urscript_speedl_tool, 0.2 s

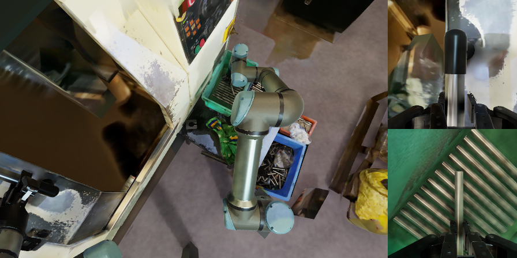R 227 1205 658, 0 100 0, -98 0 -22, 12. L -446 574 31, -38 60 71, -77 22 -60, 32. Camera 1236, 0 96 28, 100 0 0

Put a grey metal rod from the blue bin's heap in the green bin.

speedl(in_tool([0.000, 0.000, 0.000, 0.00, 0.00, -0.01]), a=5) # right
rq_move(162) # right
speedl(in_tool([0.000, -0.001, 0.003, 0.00, 0.00, 0.00]), a=5) # left
rq_move(162) # left
